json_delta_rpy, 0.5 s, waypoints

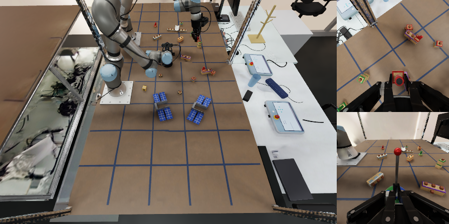R 422 -31 134, -1 87 -50, 100 0 -1, 6. L 685 46 207, 20 -13 -97, -58 -81 -1, 31. Camera 434 -1131 991, -1 49 -87, 100 -1 -1

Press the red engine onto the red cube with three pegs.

{"right": {"position": {"x": -6.2, "y": 4.3, "z": 0.8}, "rotation": {"roll": 0.1, "pitch": -0.3, "yaw": -0.3}, "grip": 0.00}, "left": {"position": {"x": -0.6, "y": 0.2, "z": -0.1}, "grip": 0.00}}
